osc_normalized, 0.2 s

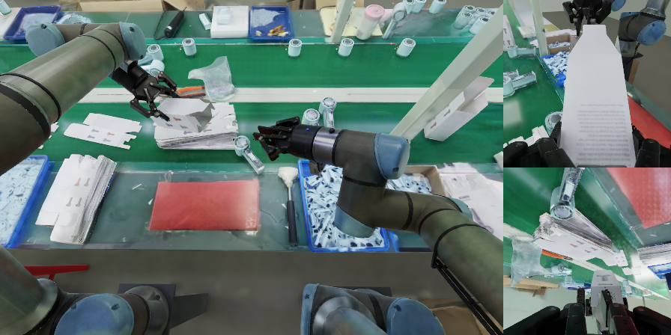R 428 -18 269, 49 73 -47, -82 57 3, 20. L 538 235 231, -40 -75 -52, -89 46 0, 68. Camera 72 -5 767, 46 2 -89, 1 -100 -1

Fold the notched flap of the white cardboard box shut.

[0.005, 0.043, -0.018, 0.004, -0.016, 0.025, 0.55, 0.017, -0.002, -0.002, -0.008, -0.002, -0.006, 0.37]
